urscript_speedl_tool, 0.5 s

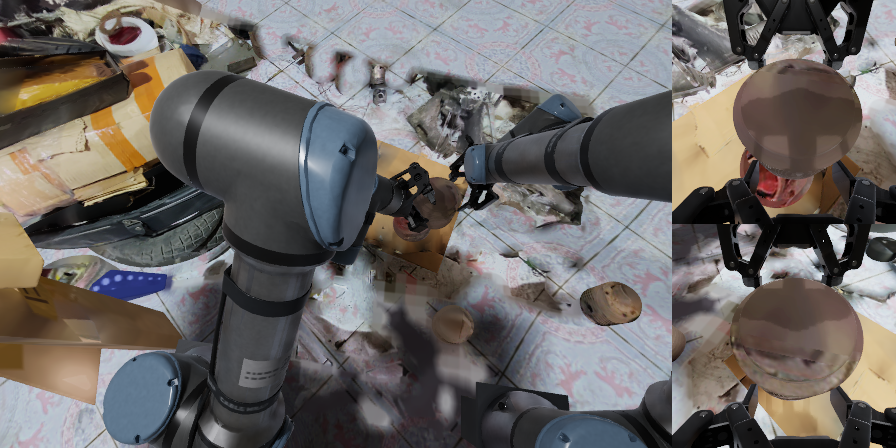R 254 840 412, -53 82 -20, -35 1 94, 74. L 159 833 378, 53 83 19, 36 -1 -93, 74. Camera 1002, -6 92 38, 100 7 0

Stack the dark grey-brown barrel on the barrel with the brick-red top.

speedl(in_tool([0.028, 0.028, 0.039, 0.01, -0.01, -0.02]), a=5) # right
rq_move(41) # right
speedl(in_tool([-0.045, -0.026, -0.012, 0.02, -0.01, -0.02]), a=5) # left
rq_move(39) # left
